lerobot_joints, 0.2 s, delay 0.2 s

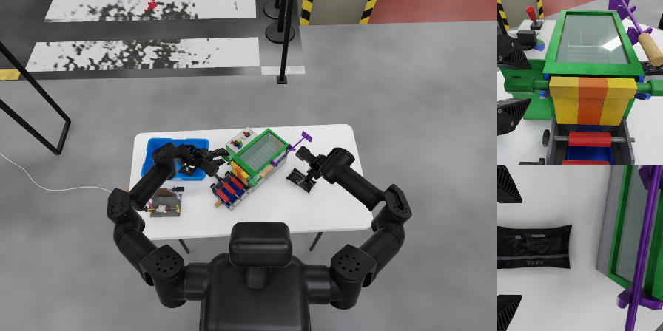R joints -64 -51 71 -94 -47 64 23, 537 -248 101, 25 18 -95, 79 -61 9, 108. L joints -66 50 -73 -77 -17 -22 -38, 593 144 177, 46 -55 -70, -51 49 -71, 38. Camera -93 15 1377, 47 1 -88, 1 -100 -1
{"right_j1.pos": -63.6, "right_j2.pos": -51.2, "right_j3.pos": 71.2, "right_j4.pos": -94.1, "right_j5.pos": -46.8, "right_j6.pos": 64.2, "right_j7.pos": 22.9, "right_grip.pos": 100, "left_j1.pos": -65.9, "left_j2.pos": 49.7, "left_j3.pos": -72.8, "left_j4.pos": -76.7, "left_j5.pos": -17.0, "left_j6.pos": -21.5, "left_j7.pos": -38.2, "left_grip.pos": 35}

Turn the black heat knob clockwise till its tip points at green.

{"right_j1.pos": -63.6, "right_j2.pos": -51.2, "right_j3.pos": 71.2, "right_j4.pos": -94.1, "right_j5.pos": -46.8, "right_j6.pos": 64.2, "right_j7.pos": 22.9, "right_grip.pos": 100, "left_j1.pos": -66.2, "left_j2.pos": 54.5, "left_j3.pos": -71.5, "left_j4.pos": -82.5, "left_j5.pos": -14.9, "left_j6.pos": -20.9, "left_j7.pos": -40.5, "left_grip.pos": 35}
